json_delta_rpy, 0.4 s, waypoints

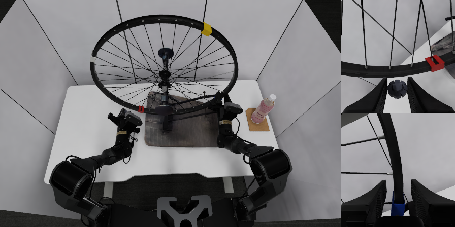R 446 -244 266, 99 -7 8, -3 -93 -37, 37. L 411 203 202, 96 4 -26, -16 -70 -70, 28. Camera -81 11 1035, 50 -2 -87, -4 -100 0

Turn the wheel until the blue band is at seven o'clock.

{"right": {"position": {"x": -1.9, "y": 0.8, "z": 4.3}, "rotation": {"roll": 0.4, "pitch": -0.8, "yaw": -0.1}, "grip": 0.39}, "left": {"position": {"x": 0.0, "y": 0.1, "z": -0.1}, "grip": 0.00}}
